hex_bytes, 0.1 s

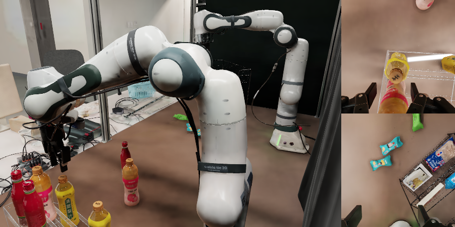R 232 319 1649, 17 98 -4, 47 -4 88, 88. L -396 499 791, 1 100 0, 80 0 -60, 60. Camera 762, 0 35 94, 100 0 0

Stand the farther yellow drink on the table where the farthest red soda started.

8008008008008008000008038028267FF804814508
